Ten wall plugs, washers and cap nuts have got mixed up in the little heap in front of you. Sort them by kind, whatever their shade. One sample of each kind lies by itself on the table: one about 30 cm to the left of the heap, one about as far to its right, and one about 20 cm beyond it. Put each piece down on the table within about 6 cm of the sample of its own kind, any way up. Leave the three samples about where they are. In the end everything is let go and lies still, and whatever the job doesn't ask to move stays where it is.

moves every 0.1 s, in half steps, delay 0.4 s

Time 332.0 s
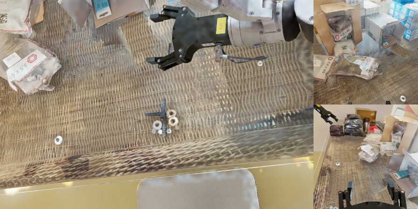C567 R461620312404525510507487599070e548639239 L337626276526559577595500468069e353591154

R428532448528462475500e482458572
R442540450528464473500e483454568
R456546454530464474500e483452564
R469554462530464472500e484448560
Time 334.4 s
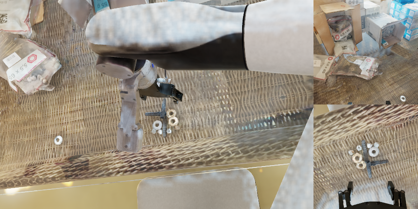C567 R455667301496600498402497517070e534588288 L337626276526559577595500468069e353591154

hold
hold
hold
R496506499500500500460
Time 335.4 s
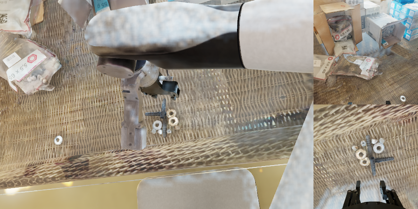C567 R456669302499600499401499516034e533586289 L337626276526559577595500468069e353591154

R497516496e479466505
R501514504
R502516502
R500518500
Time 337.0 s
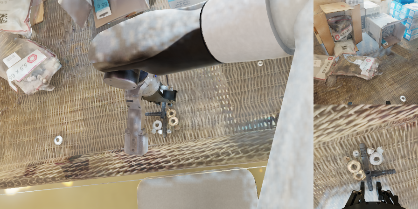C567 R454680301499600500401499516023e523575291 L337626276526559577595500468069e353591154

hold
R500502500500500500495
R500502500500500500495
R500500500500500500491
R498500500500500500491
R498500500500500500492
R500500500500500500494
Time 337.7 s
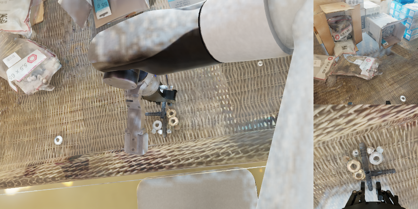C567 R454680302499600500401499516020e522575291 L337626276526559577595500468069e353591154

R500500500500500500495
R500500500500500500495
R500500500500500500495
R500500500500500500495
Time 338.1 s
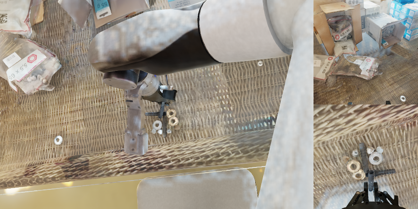C567 R454680302499600500401499516010e522575291 L337626276526559577595500468069e353591154

R500494500500500500506
R500486500
R500458500
R500436500
R497454506e501462492
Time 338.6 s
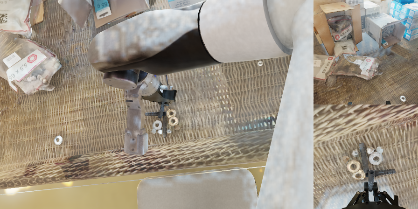C567 R454680302500600500401500516009e522574291 L337626276526559577595500468069e353591154

R499484506e494478497
hold
hold
hold
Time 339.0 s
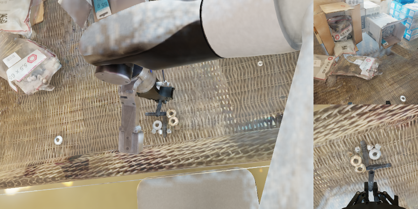C567 R454672301499600499401500517009e524571290 L337626276526559577595500468069e353591154

hold
R500500500500502500500e498498500
R499504504496516501500e496496499
R498508512494532503500e492494501
R501512526494546501500e490492501
R505514537494558501500e488490500
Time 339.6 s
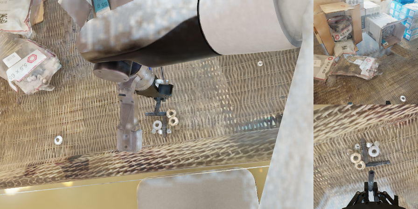C567 R454671302499600500401499517009e523568290 L337626276526559577595500468069e353591154

R510514548498566502500e488488500
R520512559500568498500e488488498
R528508564501568496500e486488500
R533506569503566494500e486488500
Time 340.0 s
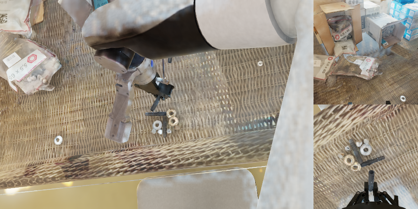C567 R453673304497600495409499542009e522567290 L337626276526559577595500468069e353591154

R538504566505560493500e486488498
R537502555505550493500e490490499
R531498540505538493500e492494499
R519498525503522494500e496496499
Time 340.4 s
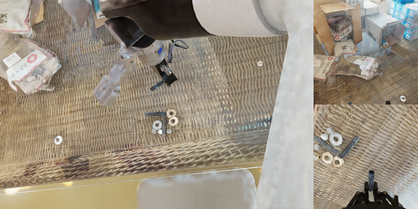C567 R457675315495600496441501581009e519564290 L337626276526559577595500468069e353591154

R509498511502508498500e498498500
R504500503
hold
hold
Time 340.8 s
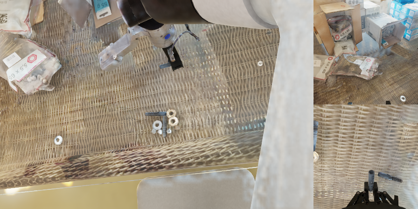C567 R464676325499600500471500596009e518563290 L337626276526559577595500468069e353591154

hold
R502510500
R500518500
R500522498
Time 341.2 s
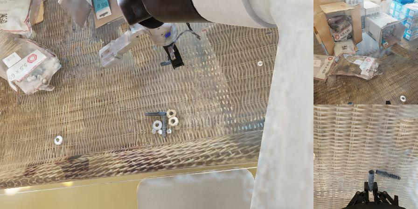C567 R465676326500600501473499596009e517563290 L337626276526559577595500468069e353591154

R500518498e515534506
R500514500e520536505
R497510496496502501514
R498504498498500500507
hold
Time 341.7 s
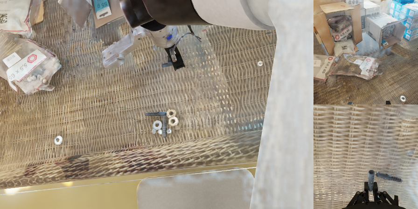C567 R465678326500600501473499596009e517565290 L337626276526559577595500468069e353591154

hold
hold
hold
hold
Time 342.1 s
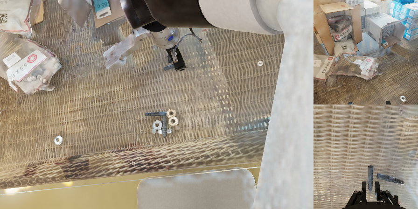C567 R465680326500600500473500596017e519568291 L337626276526559577595500468069e353591154

R498486498
R498474498
R500464502
R502462502e519490494
R502476502e517498496
R498492500
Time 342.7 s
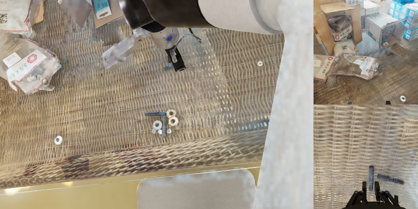C567 R465678325500600500472500596016e520568291 L337626276526559577595500468069e353591154

hold
hold
hold
R496500497500502502500e500500500
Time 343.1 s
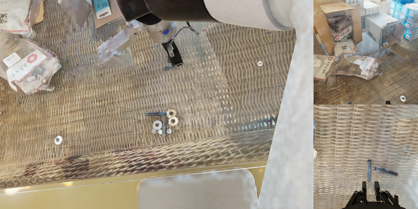C567 R465673326500600501472499596016e522566290 L337626276526559577595500468069e353591154

R481500491499504506500e496498499
R464498483501506508500e490494501
R449496475501508508500e482490502
R440494466501510510500e478488501
R437494459501512510500e474486501
R444494454501514506500e472484500
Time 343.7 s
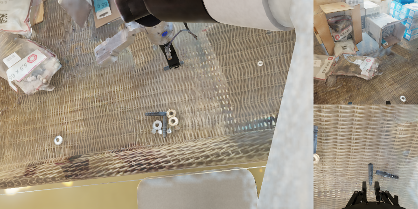C567 R462673324497600500475499597016e521565290 L337626276526559577595500468069e353591154

R450496449500514502500e470484500
R461498444500514500500e468484498
R473500444501514496500e470482496
R487502444499512492500e470484496
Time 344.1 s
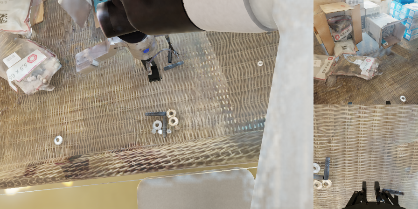C567 R450672317490600500485498599016e517563290 L337626276526559577595500468069e353591154

R495502447499510490500e472484496
R504500454499508490500e476486495
R507500463499506490500e480488495
R508500473501504492500e484492496
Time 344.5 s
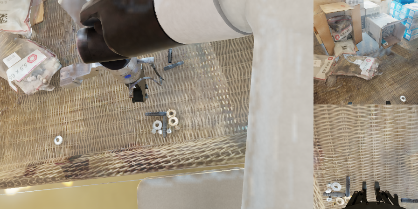C567 R443672305491600501497499600016e511560290 L337626276526559577595500468069e353591154

R506500483e490494497
R503500494e496498499
hold
hold
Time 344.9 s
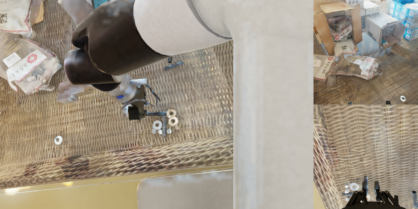C567 R443673295498600500503500600016e506558289 L337626276526559577595500468069e353591154

hold
hold
R502512500
R502522500
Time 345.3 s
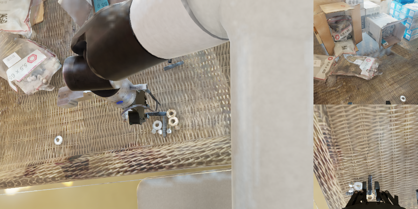C567 R444673294499600500503500600016e505557289 L337626276526559577595500468069e353591154

R502524498
R500522500
R500522500
R500516500
R500512500
R500510502e505520507
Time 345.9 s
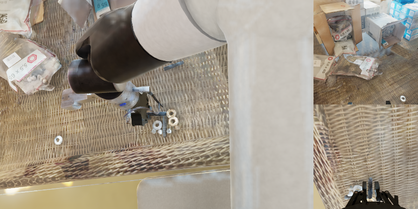C567 R444676294499600500503500600016e505559289 L337626276526559577595500468069e353591154

R500508500500500498495e505518505
R498502498498502500495
R498500500500500500493
R498500500500500500495
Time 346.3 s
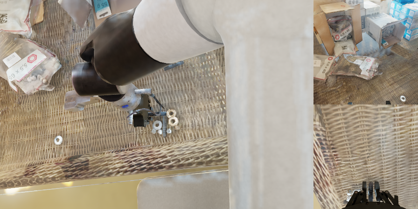C567 R444679294500600500503500600016e504562290 L337626276526559577595500468069e353591154

R498500500500500500495
R498500500500500500495
R500500500500500500495
R500500500500500500495
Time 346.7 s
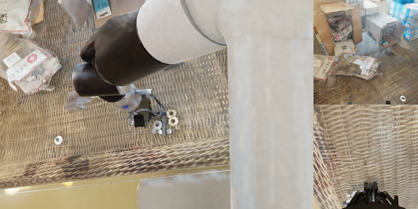C567 R444680294500600500503500600009e505563291 L337626276526559577595500468069e353591154

R500492500500500500506
R500484500
R500466502
R500452500
R500466502
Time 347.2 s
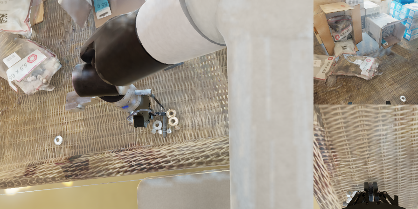C567 R444680294500600500503500600009e505563291 L337626276526559577595500468069e353591154

R500488502
hold
hold
R498500516502500502500e500502500
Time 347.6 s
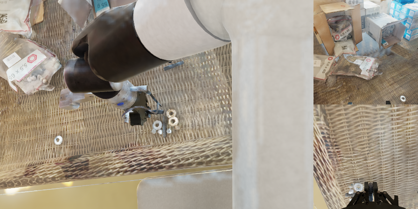C567 R444674294500600500503500600009e506560290 L337626276526559577595500468069e353591154

R490506561506502503500e494510503
R485512615512506504500e485522508
R491514644514506502500e481530510
R507512646514506498500e479532509
R517508627513506496500e481530508
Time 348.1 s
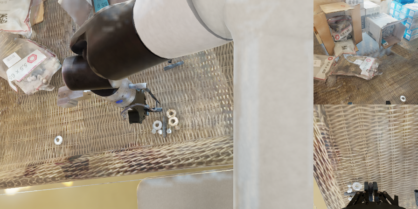C567 R443673297499600501503499600009e506560289 L337626276526559577595500468069e353591154

R515506581509504495500e487520504
R506504531e494510501
R499502504
R500502500
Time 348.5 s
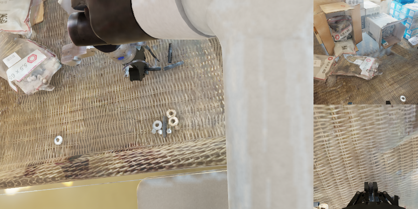C567 R443675325499599511506489599009e503564291 L337626276526559577595500468069e353591154

hold
hold
R500510500
R500518500
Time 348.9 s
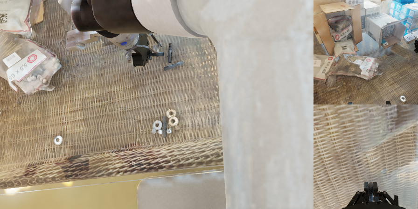C567 R444675332501599514507486599009e501567291 L337626276526559577595500468069e353591154

R500520500
R500518500
R502514500e509522505
R502508500500500500514e512518504
R498504498498502502507
hold
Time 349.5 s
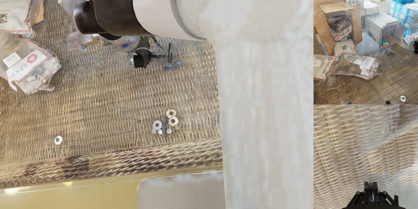C567 R444678332501599514507486599009e501568292 L337626276526559577595500468069e353591154

hold
hold
hold
hold
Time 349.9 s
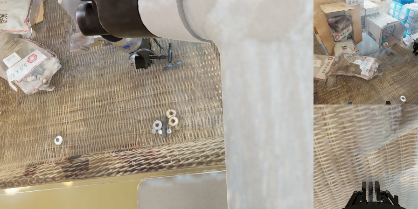C567 R444679332501599514507486599017e502571292 L337626276526559577595500468069e353591154

R500488500
R500474500
R500464502502500500509
R500462502502500500509
R500476502500500500506
R500490502
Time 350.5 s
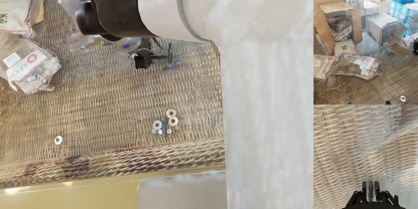C567 R444678332501599514508486599016e502570292 L337626276526559577595500468069e353591154

hold
hold
hold
hold
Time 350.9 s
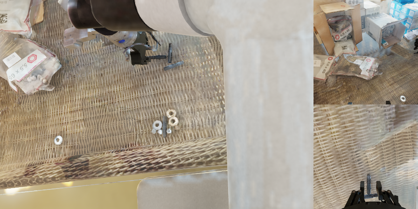C567 R444673332501599514508486599024e503567291 L337626276526559577595500468069e353591154

hold
R497500490500494500500e504496499
R493502463498482500500e504490499
R488504424494468499500e509482495
R488502391492458497500e509476493
R493502368490450497500e509472491
R501498357488444498500e511470491
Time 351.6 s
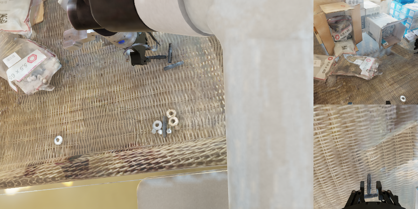C567 R444673330501599514504486599024e503566291 L337626276526559577595500468069e353591154

R513496356488446496500e512470489
R521494370488452496500e509474491
R522494396490462499500e509478493
R518494438494478499500e507486495
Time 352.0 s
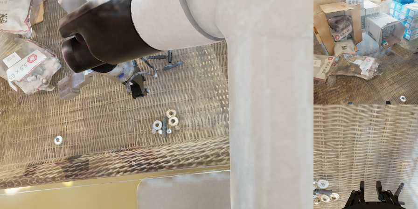C567 R442673307499600508472492596024e505561290 L337626276526559577595500468069e353591154

R507496475498490500500e502494498
R501498494
hold
hold
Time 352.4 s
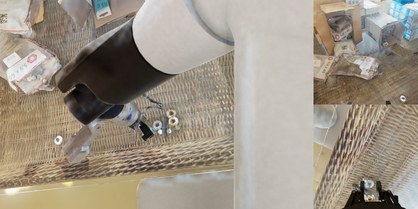C567 R446673284500600501444499583024e507557288 L337626276526559577595500468069e353591154

hold
R500512500500492500500
R500522500500486500500
R504524499498486498500
R502522498498494498500e503528510
R502522500e510536513
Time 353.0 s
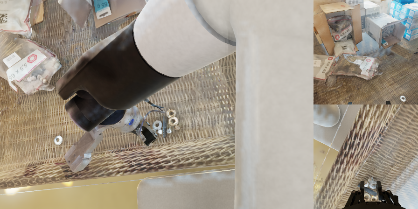C567 R446673282499600500440499580024e507556288 L337626276526559577595500468069e353591154

R499518496
R500514498
R500512500
R500508500500500500495
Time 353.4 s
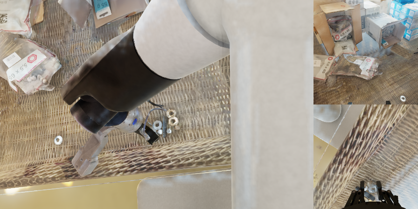C567 R447677282500600501435500576024e506559289 L337626276526559577595500468069e353591154

R500504500500500500495e508512503
R500502500500500500491e510512503
R498502498500500502491
R500500498500500502492
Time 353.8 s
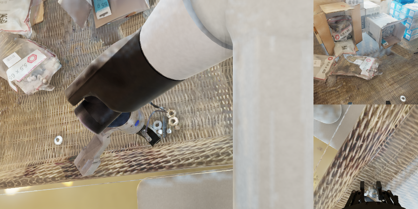C567 R447679282500600500435500576024e506562290 L337626276526559577595500468069e353591154

R500500498500500500494
R500500500500500500495
R500500500500500500495
R500500500500500500495
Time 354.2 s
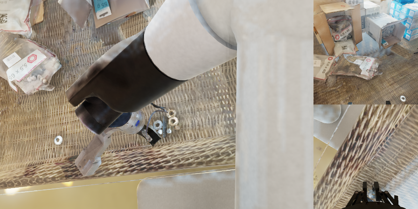C567 R447680282500600500435500576013e507563291 L337626276526559577595500468069e353591154

R500500500500500500506
R500494500
R500486500
R500466500
